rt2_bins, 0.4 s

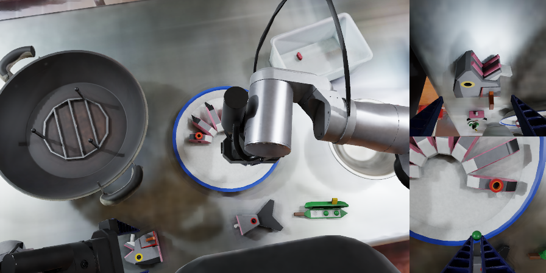R 317 -117 88, 4 0 -100, -16 -99 0, 10. L 171 153 48, 6 -50 -87, 99 10 1, 87. Camera 155 11 838, 30 -5 -95, -17 -99 0

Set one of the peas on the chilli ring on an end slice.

0 180 181 142 128 133 127 243 128 128 128 128 128 128 39
